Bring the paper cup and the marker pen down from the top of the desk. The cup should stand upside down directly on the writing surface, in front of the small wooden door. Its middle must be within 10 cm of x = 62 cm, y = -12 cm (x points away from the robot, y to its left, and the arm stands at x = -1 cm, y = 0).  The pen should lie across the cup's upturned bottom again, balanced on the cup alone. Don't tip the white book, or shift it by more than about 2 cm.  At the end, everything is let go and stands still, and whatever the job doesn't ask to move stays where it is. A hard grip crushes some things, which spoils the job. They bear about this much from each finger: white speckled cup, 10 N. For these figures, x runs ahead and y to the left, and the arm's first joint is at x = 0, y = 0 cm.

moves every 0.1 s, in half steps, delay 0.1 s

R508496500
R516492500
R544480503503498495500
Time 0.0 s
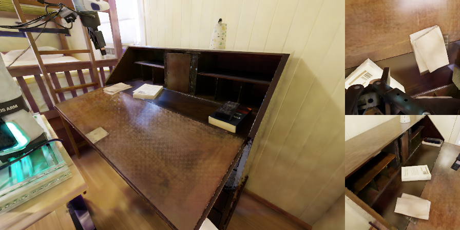C528 R409516441498596527437478574084e350413329

R570468503503496493500
R581462505504494491500
R590460507504492491500
R594462508502490491500
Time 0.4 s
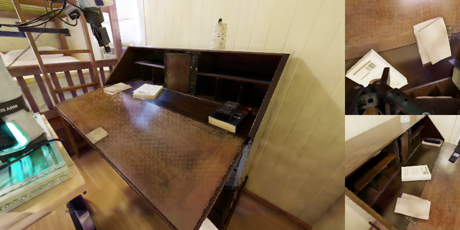C528 R418511441502595530436478574084e351413330

R598460509502490491500
R580470509499492494500
R580470509499492494500
R584468508498490492500
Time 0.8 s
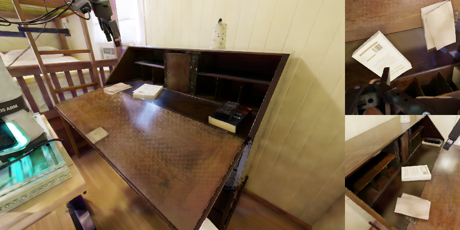C528 R430506442505594533434479572084e354412332

R592464509500490492500
R577470506499492494500
R581470505499492494500
R585468504499490494500
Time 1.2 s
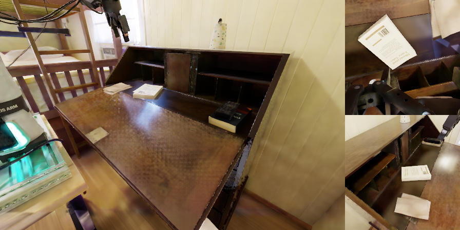C528 R439502443508594534431480570084e357411335

R593462506498490492500
R577470504499492494500
R581468505499492494500
R583468506498490492500
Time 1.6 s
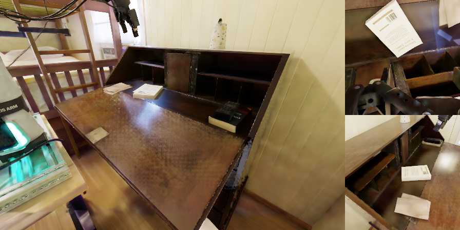C528 R450497443510593536429481568084e360410338

R593462506500490492500
R579470503499492494500
R581468505499492494500
R583466506499490494500
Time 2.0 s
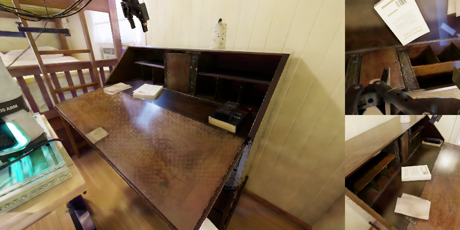C528 R462491443514592538427483566084e365409342

R592460509500490492500
R577468508501492496500
R580468509501492496500
R583466513503490495500
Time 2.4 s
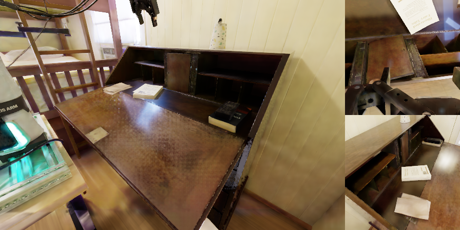C528 R473487443517591539425486564084e369409346

R593462512503490493500
R576468512503492495500
R580470511503492495500
R585468514503490495500
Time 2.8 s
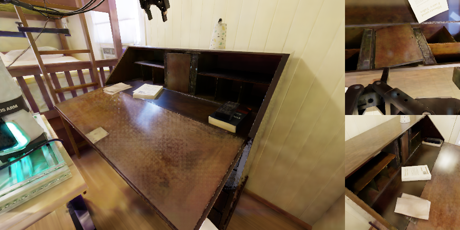C528 R483482444519589540423488563084e374410349

R595464514503490495500
R578470512503492495500
R583472513503492495500
R587472514503490493500
